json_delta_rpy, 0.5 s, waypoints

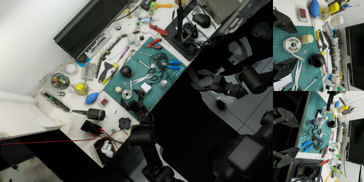R 391 -222 135, 72 20 -66, 26 -96 0, 69. L 629 101 56, 72 -16 -67, -21 -98 1, 82. Camera 513 160 1434, 7 -8 -99, -75 -66 0

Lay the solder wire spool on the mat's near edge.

{"right": {"position": {"x": 0.0, "y": 0.0, "z": -0.1}, "rotation": {"roll": 0.1, "pitch": -0.1, "yaw": 0.1}, "grip": 0.65}, "left": {"position": {"x": 10.4, "y": 0.9, "z": -25.3}, "rotation": {"roll": 0.2, "pitch": 0.1, "yaw": 0.0}}}
